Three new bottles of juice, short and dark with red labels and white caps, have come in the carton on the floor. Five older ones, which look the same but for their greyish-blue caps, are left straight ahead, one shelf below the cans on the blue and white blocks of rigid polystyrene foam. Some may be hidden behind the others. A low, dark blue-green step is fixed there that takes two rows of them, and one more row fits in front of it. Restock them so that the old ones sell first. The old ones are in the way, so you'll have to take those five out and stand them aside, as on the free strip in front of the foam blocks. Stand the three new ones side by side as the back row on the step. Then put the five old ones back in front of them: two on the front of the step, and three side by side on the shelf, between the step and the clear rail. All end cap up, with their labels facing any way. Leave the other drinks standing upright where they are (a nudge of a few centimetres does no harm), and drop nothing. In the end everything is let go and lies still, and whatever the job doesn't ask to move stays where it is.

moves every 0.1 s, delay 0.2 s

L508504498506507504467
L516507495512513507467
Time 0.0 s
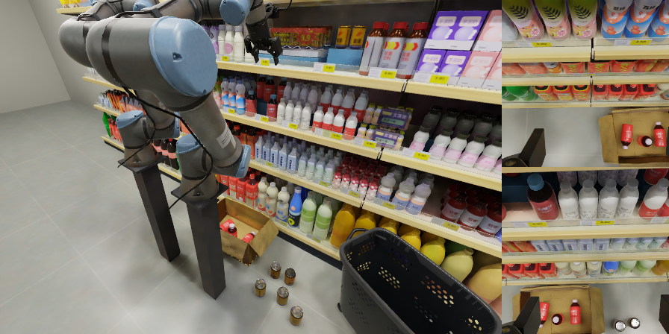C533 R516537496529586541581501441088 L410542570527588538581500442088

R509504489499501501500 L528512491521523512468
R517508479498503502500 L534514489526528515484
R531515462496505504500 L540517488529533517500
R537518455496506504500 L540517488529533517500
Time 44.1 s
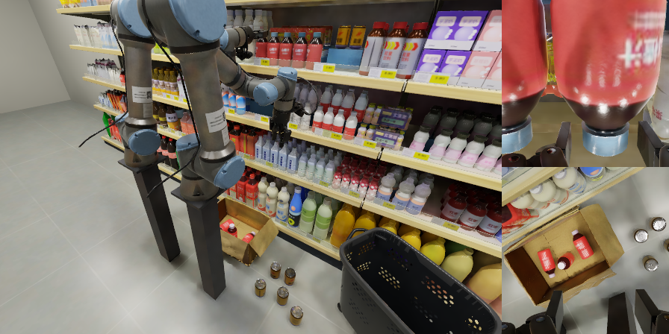C533 R529622483497599514544514411056 L514510577563494578422500563053

R474565519496516501500 L458505456
R474564518496516500500 L455509463
R474564518496516500500 L451522486
R474564518496516500500 L450531505500498500500
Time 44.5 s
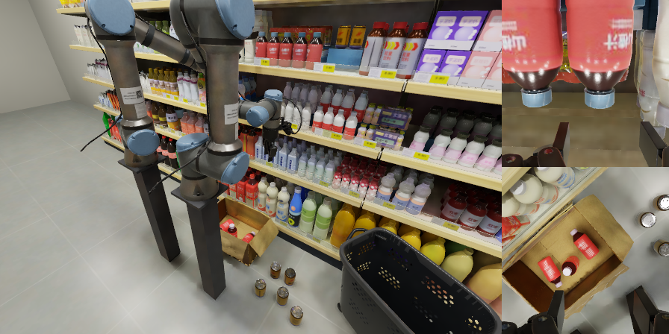C533 R520645490499600510524510403055 L501511562565494576424500565054

R474564518496516501500 L450541524500497500500
R473564518496516501500 L452543529500496500500
R472564517497516501500 L452545534500496500500
R472564518497516500500 L452545534500496500500
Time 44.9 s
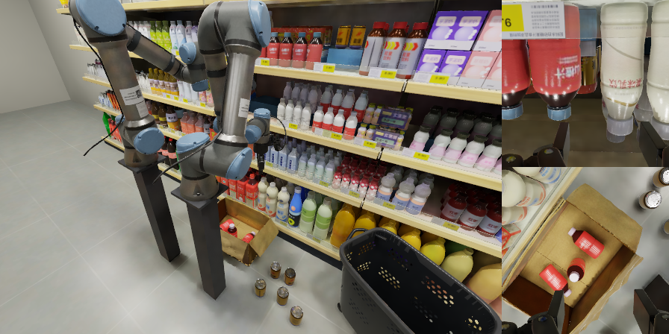C533 R510668496500600505504505400055 L483523563563493577422500563054

R472563517498515500500 L452545534500496500500
R471563518498515500500 L453546534500496500500
R470563517499515501500 L453546534500496500500
R470563517499516501500 L453546534499496500500
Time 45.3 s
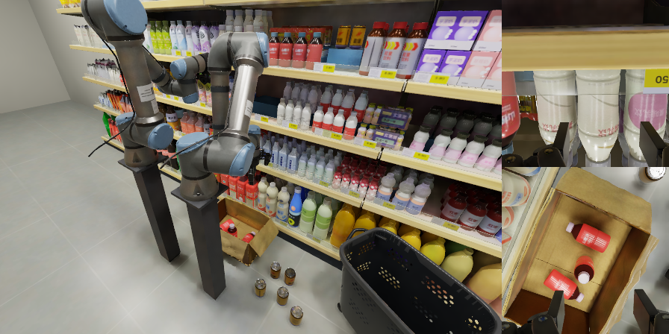C533 R500691503500600501484501401055 L465539576559493580419500559054

R469563516499516500500 L454544533499496500500
R469563516499516500500 L456542531499497500500
R468563516499515500500 L466533524500497500500
R469563516500515500500 L475524518
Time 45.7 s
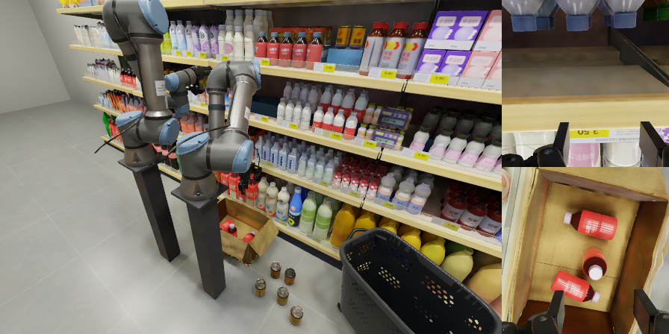C533 R489714509500600500464500407055 L448555588555493583417500555054

R468562515500515500500 L489512508
R470562513500514500500 L495506504
R474562508500511500500
R478562504500508500500
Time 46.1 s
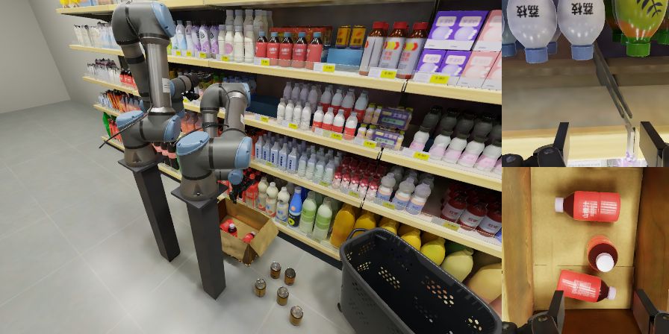C533 R478737515500600500447500415055 L440563594553493584415500553054

R485559497500505500500
R489556494
R493544492
R494534493
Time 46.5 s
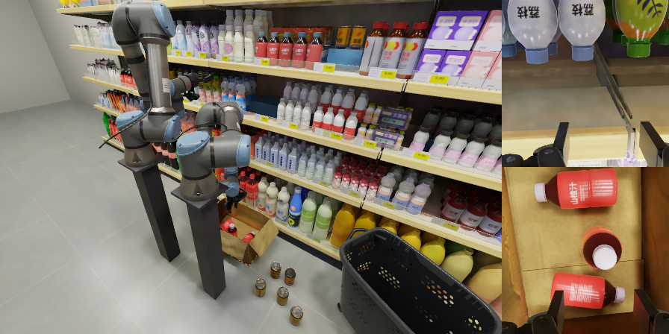C533 R471759516500600500439500421055 L440563594553493584415500553054

R497517496
R498508498
hold
hold
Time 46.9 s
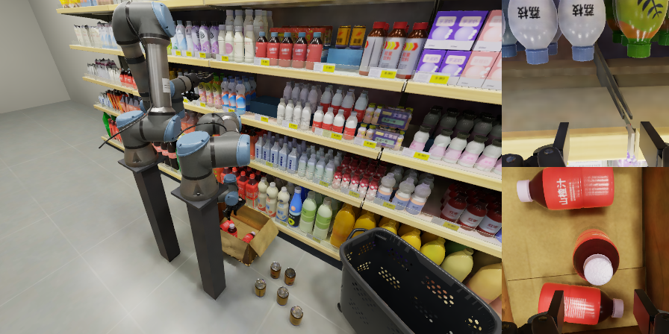C533 R469770514500600500439500421055 L440563594553493584415500553054

R499515500
R498529500
R498543498
R498545497
R499541497
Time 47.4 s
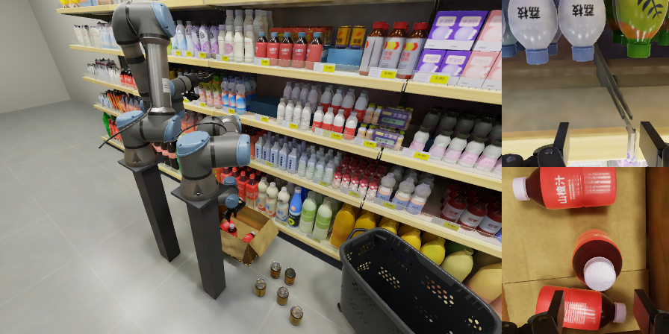C533 R469776514500600500439500421055 L440563594553493584415500553054

R499534498
R499519499
R499508499
hold
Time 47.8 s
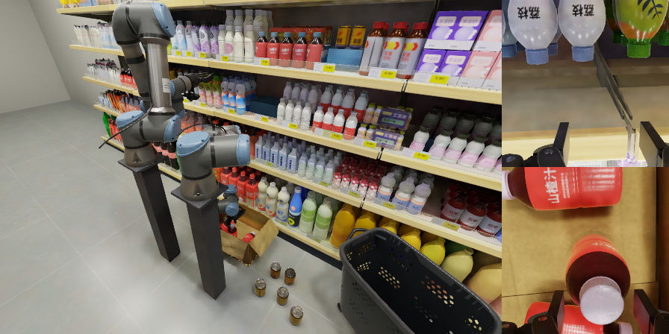C533 R469790513500600500439500421055 L440563594553493584415500553054

hold
R499500499500500500460
R499500499500500500460
R500499500500500500460
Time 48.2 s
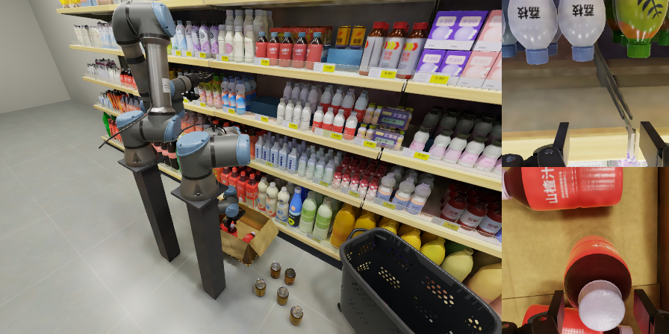C533 R468791513500600500439500421054 L440563594553493584415500553054

R500499500500500500463
R500484500500500500468
R500469501500500500468
R500446502500500500468
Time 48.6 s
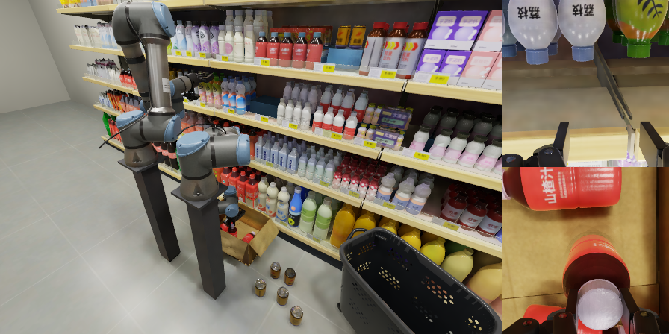C533 R468791513500600500439500421033 L440563594553493584415500553054

R500435503
R503426507
R507427512
R510427517
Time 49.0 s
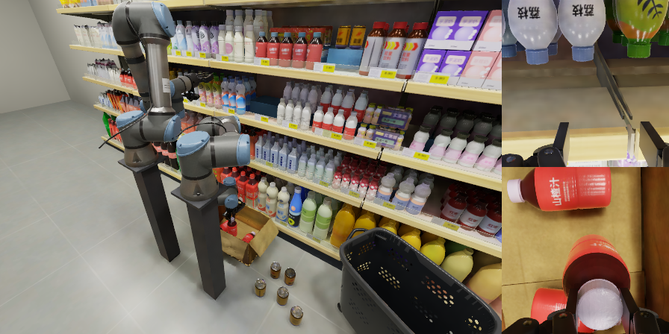C533 R468772512500600499439499421033 L440563594553493584415500553054

R511428517
R511428518
R512428517
R512427515
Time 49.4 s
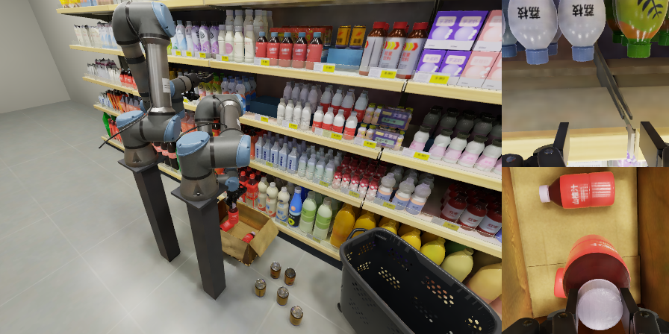C533 R472745517500600499439499421033 L440563594553493584415500553054

R512427513
R512427510501502500490
R513427507
R513426504501503500490
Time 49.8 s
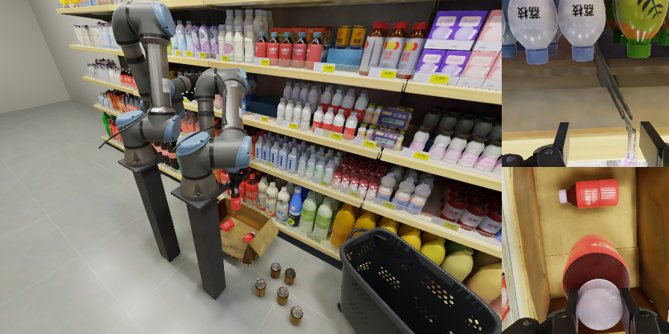C533 R476719522500600499439499421033 L440563594553493584415500553054

R512426503
R512426502500502500490
R512426501500502500490
R512426501501503500490
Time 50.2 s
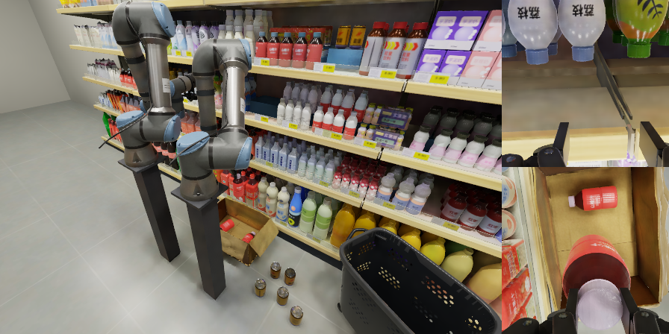C533 R481692523500600499436500423033 L440563594553493584415500553054

R512426501501503500490
R512426503
R511426505500502500490
R510426508501502500490
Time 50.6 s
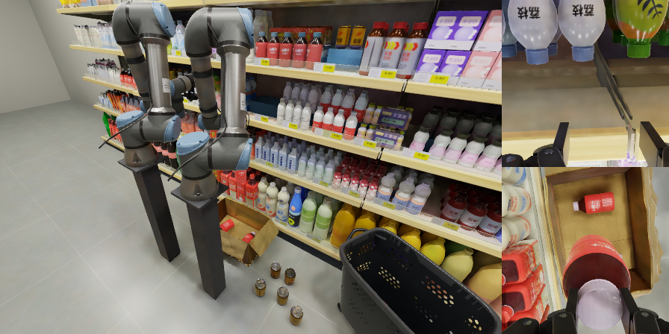C533 R484669523500600500434500425033 L440563594553493584415500553054

R510426510
R509426513501502500490
R508426515
R506426517501503500490 L507499488500501500500
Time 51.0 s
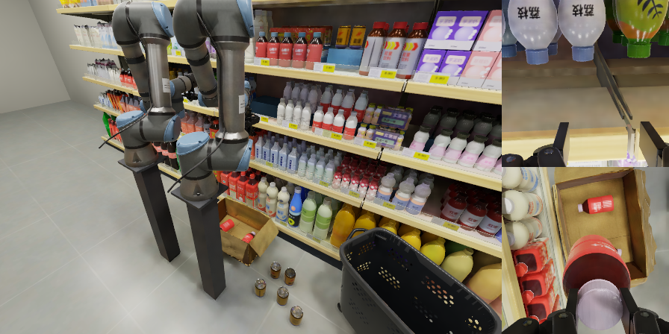C533 R489639526500600499432500426033 L440563594553493584415500553054

R506427518 L514499476500503500500
R505428521 L524497457500505500500
R505428522500501500490 L529497448500506500500
R504428524 L534497440500506500500
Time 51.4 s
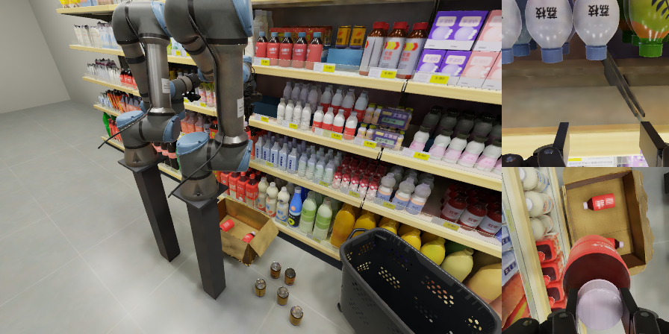C533 R491612531500600500430500428033 L443563588555493583417501555054

R504428524500502500490 L534497440500506500500
R504431523 L535497440501506500500
R504435522 L536498441501507500500
R503450517 L540501443500507500500
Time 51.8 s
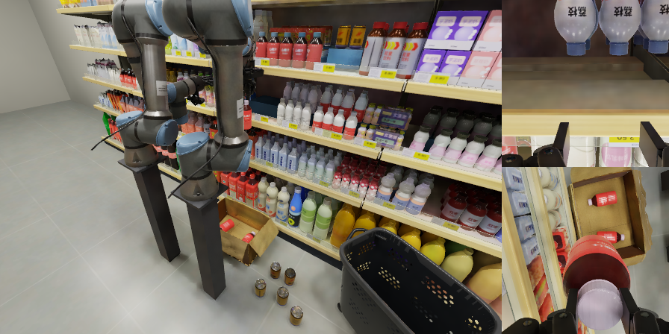C533 R492586540500600499429499429033 L455562567561493579421501561054

R502463513501501500490 L542502445500507500500
R501483506 L543504450500506500500
R501492503 L542505455500505500500
L533505467500504501500
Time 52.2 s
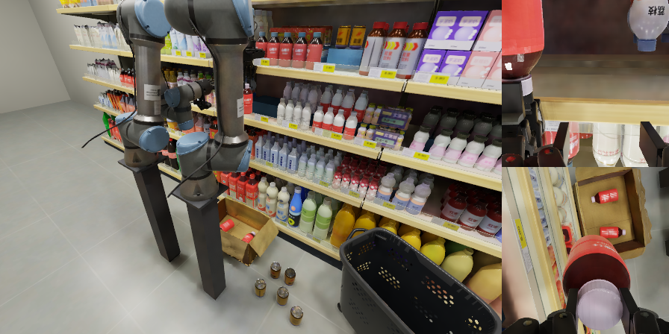C533 R493569546500600500429500430033 L470562547568493573427500568054

L525504477
L511502490
L506500495
L500500500
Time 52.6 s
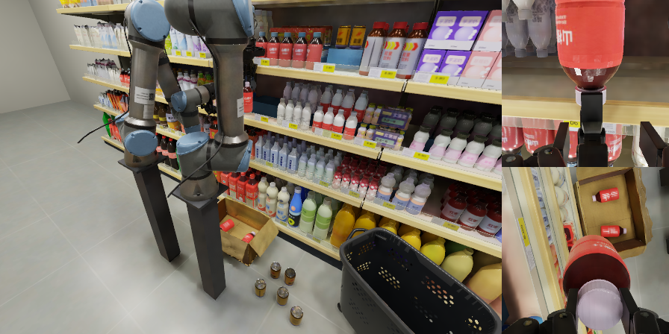C533 R493568546500600500428500430033 L481564535571493570430500571054

hold
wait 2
L509500509
L519500519
L528501527
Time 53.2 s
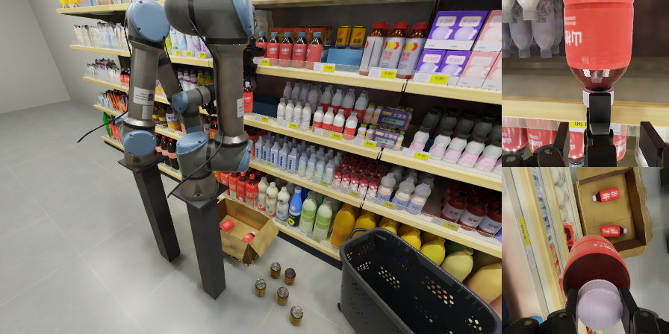C533 R493568546500600500428500430033 L482564535571493570430500571054

L530502528
L527502525
L523502522
L512501512
